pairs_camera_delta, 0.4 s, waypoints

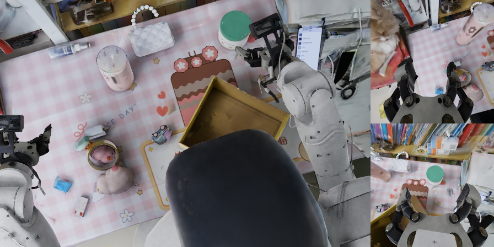R 186 -220 1169, -36 -64 68, 90 -42 8, 120. L -387 13 1142, -3 -65 76, 100 -1 4, 78. Camera 1337, 0 -16 -99

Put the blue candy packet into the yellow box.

R: position x=+111 y=-44 z=-21 rotation rx=+0.4 ry=+1.8 rz=+8.5 | L: position x=+17 y=+102 z=+60 rotation rx=-20.8 ry=-0.3 rz=+11.0 grip=-16
